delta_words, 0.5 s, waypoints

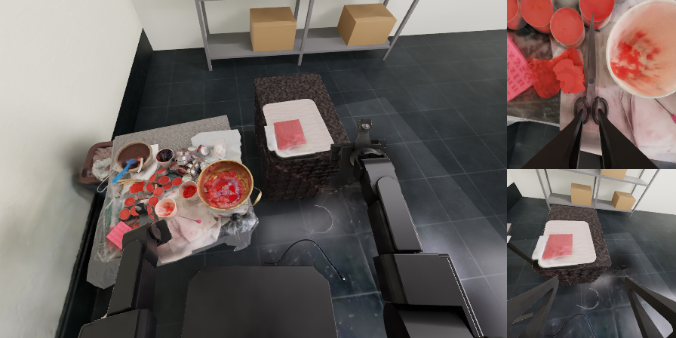R 302 519 384, 8 54 83, 99 -15 0, 99. L -314 712 153, -13 96 24, 89 1 45, 22. Base. Camera 730, 0 87 50, 100 0 0

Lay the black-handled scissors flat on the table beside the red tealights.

R right 0 tipaway 0 L down 2 tipaway 0 close 22 B500500500
